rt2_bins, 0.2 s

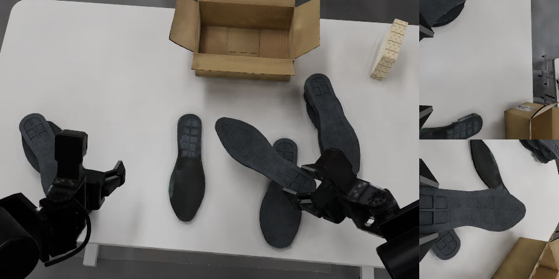R 453 -122 112, 37 62 -69, 86 -52 -1, 54. L 423 266 141, 71 0 -71, 0 -100 1, 80. Camera 142 6 1094, 36 5 -93, 15 -99 0

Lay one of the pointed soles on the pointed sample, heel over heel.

0 119 148 130 126 128 156 192 126 113 130 129 128 99 63
